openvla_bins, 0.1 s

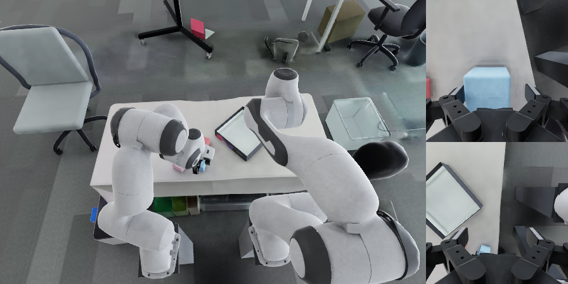R 219 -31 946, 2 52 85, 10 85 -52, 85. L -75 131 1276, 4 51 86, -25 84 -49, 85. Camera 1209, -2 -51 -86

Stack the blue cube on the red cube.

128 128 128 128 128 128 255 128 128 128 128 128 128 242
